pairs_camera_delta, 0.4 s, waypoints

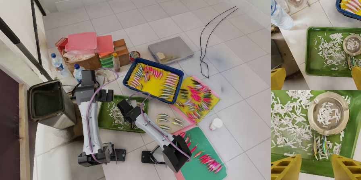R -20 166 904, -2 15 99, 100 -7 3, 45. L -190 26 775, 0 5 100, 100 6 0, 94. Camera 994, 1 -50 -87

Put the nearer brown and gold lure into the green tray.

R: position x=-1 y=-2 z=-4 rotation rx=-0.2 ry=-0.8 rz=-0.3 grip=+1 | L: position x=+0 y=+0 z=+0 grip=+1
